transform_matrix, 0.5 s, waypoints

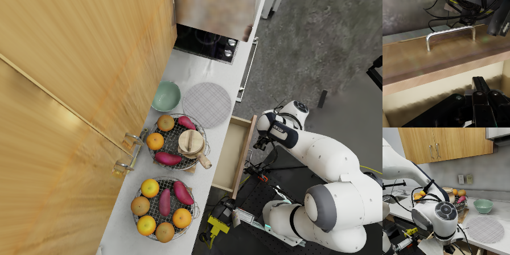R 282 -182 236, 5 41 -91, -30 88 37, 1. Camera 353 220 1510, 18 -20 -96, -76 -65 0
matrix: -0.951 -0.304 0.051 0.282 -0.258 0.876 0.407 -0.182 -0.168 0.374 -0.912 0.236; gripper: 0.001

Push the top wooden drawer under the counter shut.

matrix: -0.915 -0.402 0.038 0.279 -0.349 0.834 0.426 -0.232 -0.203 0.377 -0.904 0.155
